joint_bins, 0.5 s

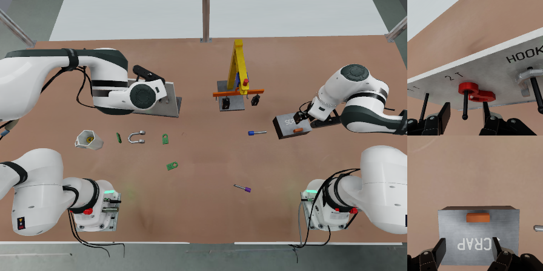R joints -100 58 106 -161 -67 113 -129, 328 -453 122, 1 -3 -100, -18 98 -3, 68. L joints -79 -15 35 -147 62 125 -66, 420 312 219, 53 33 -78, -21 -84 -50, 48. Camera -53 19 935, 36 1 -93, -1 -100 -1

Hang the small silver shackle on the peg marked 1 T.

128 128 128 128 128 128 128 195 126 128 128 126 137 129 147 223
